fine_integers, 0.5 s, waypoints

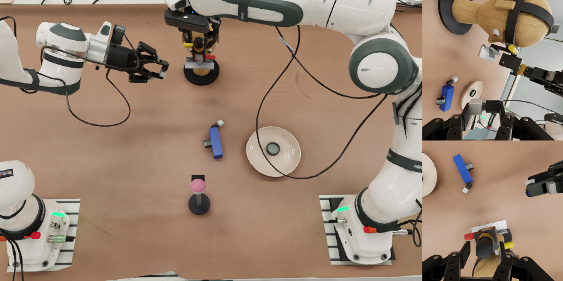R 500 4 307, -1 0 -100, 30 95 0, 50. L 425 122 257, -1 -91 -42, 33 -40 85, 48. Camera -202 -9 1072, 42 -2 -91, -3 -100 1
49983,414,30679,-4816,-30979,30,5025,42495,12182,25651,19873,3301,-2291,4840

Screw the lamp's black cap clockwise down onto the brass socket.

50086,116,30443,-4494,-31106,-3,0,42501,12176,25656,19859,3286,-2296,806
